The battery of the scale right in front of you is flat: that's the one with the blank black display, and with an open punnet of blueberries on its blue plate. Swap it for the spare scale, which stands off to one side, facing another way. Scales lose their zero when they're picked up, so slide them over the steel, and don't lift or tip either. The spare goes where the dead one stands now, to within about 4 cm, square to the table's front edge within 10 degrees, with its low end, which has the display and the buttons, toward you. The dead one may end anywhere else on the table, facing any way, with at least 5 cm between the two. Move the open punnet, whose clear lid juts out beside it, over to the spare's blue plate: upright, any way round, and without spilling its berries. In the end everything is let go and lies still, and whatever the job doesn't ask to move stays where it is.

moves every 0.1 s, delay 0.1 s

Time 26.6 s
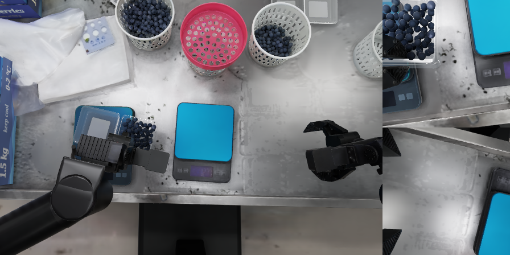C584 R585690255482598502480494598103e630601178 L462699251500600500480500402012e403622194

L532501499500494500490
L542501498499493499490
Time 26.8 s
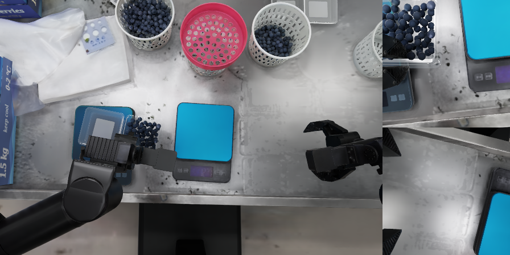C584 R585690255482598502480494598103e630601178 L467699251499600500485500401012e408625197

L528500499499496499490
L528500501500497499490
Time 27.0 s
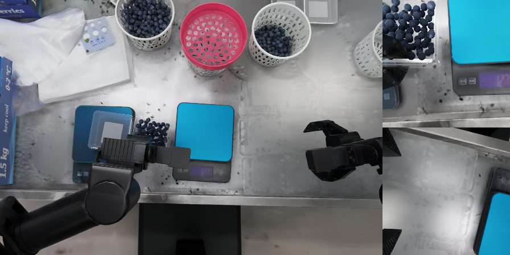C584 R585690255482598502480494598103e630601178 L474699251500600499489499401012e413628199

L531500502500495500490e525504521
L540500500500496499490e531504524
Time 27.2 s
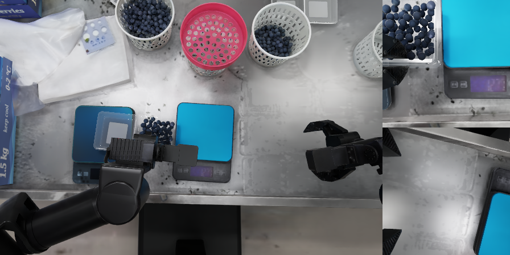C584 R585690255482598502480494598103e630601178 L479700251500600499494499400012e418629202

L526499502
L526500503
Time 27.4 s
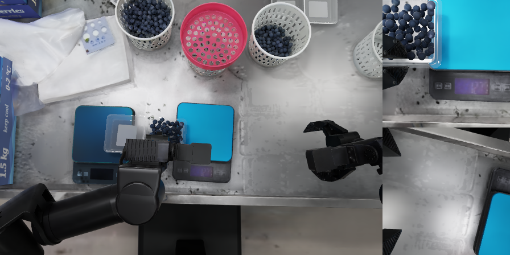C584 R585690255482598502480494598103e630601178 L485699252500600500495500400012e423630205

L530501504
L538500506
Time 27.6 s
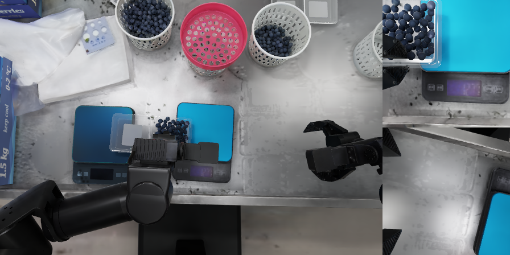C584 R585690255482598502480494598103e630601178 L490699252500600500496500400012e428630208

L525500504e522498515
L525501504e523497515
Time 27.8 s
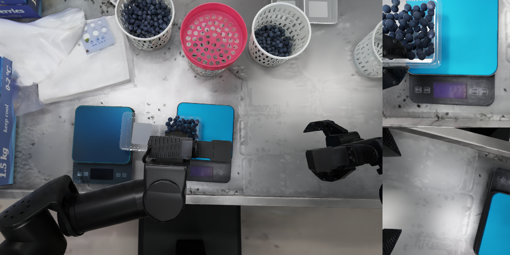C584 R585690255482598502480494598103e630601178 L497699253500600500495500400012e433630211

L530502507
L538501507
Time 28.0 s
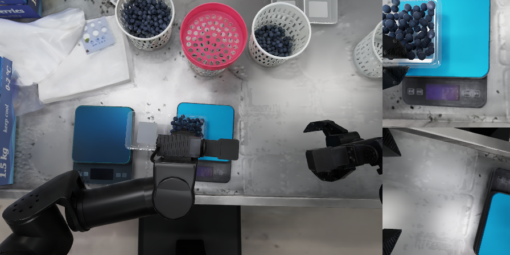C584 R585690255482598502480494598103e630601178 L502700255500600500496500400012e439630213

L525501504
L518507502
